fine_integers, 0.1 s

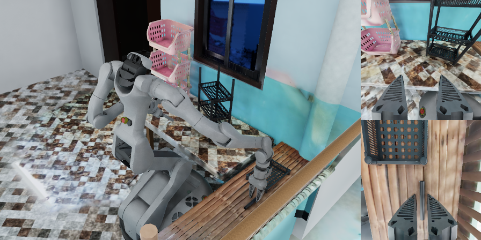R 193 -569 26, -5 1 -100, -5 -100 -1, 35. L 256 251 189, 71 0 -70, 0 -100 0, 119. Base. Camera -1031 -1166 1469, 59 58 -56, 70 -71 0
19303,-56948,2589,-31325,848,768,3490,25582,25116,18899,28980,-25,12109,11864,0,0,0

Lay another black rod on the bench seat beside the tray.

18851,-57192,2484,-31375,792,906,3584,25569,25118,18876,28980,-25,12108,11855,-13,-1,7
